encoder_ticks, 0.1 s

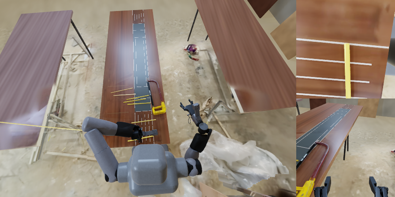R joints -4 11 33 -126 -2 47 49, 468 -320 194, 93 25 -28, 27 -96 2, 70. L joints -111 26 131 -131 -111 50 20, 223 87 11, 0 0 -100, -99 -13 1, 7. Camera 66 10 1190, 42 -2 -91, -6 -100 -1
2001,2174,2425,617,2025,2583,2610,70,781,2341,3540,561,787,2622,2272,7

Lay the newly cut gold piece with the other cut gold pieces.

2001,2174,2425,617,2025,2583,2610,70,767,2346,3533,555,778,2630,2267,0
